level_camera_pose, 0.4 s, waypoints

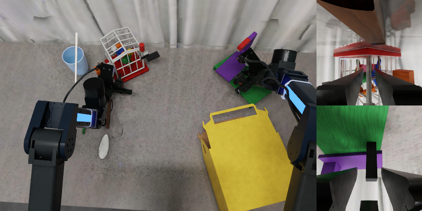R 285 797 451, -38 76 53, -81 1 -59, 37. L -173 829 475, 25 42 87, -96 0 28, 22. Camera 873, -2 92 39, 100 2 0
R571699363462576553419501441037 L457707369525542587404500528022

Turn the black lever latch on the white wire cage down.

R571699362462576552419500441000 L457707369525542587404500528000
